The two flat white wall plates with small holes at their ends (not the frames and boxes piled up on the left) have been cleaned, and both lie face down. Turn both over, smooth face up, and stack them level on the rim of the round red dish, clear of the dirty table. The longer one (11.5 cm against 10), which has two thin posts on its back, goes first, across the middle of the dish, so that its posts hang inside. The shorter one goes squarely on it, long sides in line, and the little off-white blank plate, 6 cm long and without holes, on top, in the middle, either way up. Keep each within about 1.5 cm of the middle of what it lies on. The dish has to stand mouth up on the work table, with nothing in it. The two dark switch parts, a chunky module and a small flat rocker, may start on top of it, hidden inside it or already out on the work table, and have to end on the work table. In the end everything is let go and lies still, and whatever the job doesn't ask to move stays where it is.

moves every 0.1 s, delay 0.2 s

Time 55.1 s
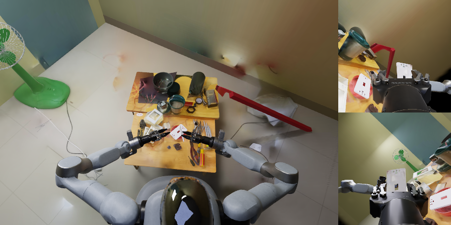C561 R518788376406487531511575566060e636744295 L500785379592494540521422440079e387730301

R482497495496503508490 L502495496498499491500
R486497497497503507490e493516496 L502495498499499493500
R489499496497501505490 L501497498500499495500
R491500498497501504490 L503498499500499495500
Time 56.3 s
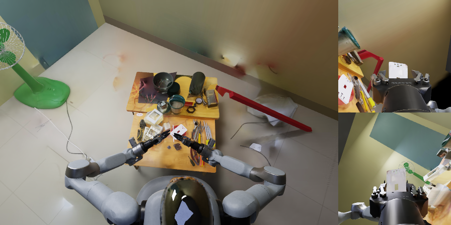C561 R506785373413470540498581558060e629755294 L503782376586473543503418443079e391741302

hold
hold
L509500500
L517500499
L515499498
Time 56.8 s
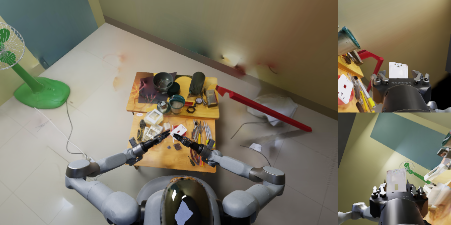C561 R505786373413470540498582558060e629756294 L504782376586473544503418443079e391741302

L508499498
L502500499500500500460
L502500499500500499460
L501500499500500499460
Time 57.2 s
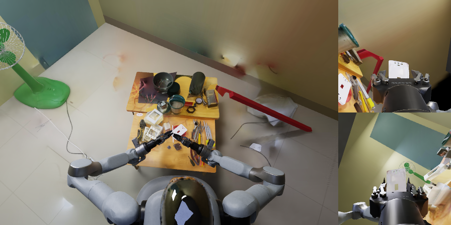C561 R505786373413470540498582558060e629756294 L508782376586473544503418443069e393742303

L501500499499500500460
L501500499500500500460
L501500499500500500460
R500500500500500499516
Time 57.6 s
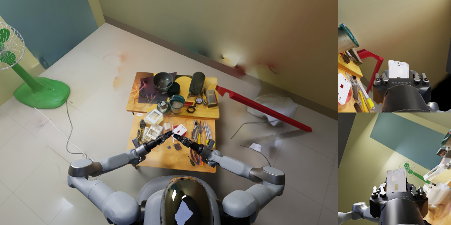C561 R506786374414470540498582558060e629756294 L508782376586473544503417444062e393743303

R500500500500500499516
R500500500500500500514
R500500500500500500505
hold
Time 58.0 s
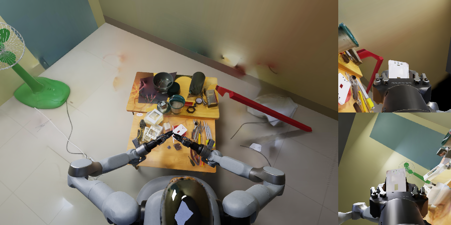C561 R505786373413470540498582558075e629756294 L508782376586473544503418444062e392742303

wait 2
R509501498501499497500 L491500500500501504490
R517503497502497495500 L482501500501501508490
R522504499505494490500 L486507509502501513490
R520505501508492487500 L500516513502502517490
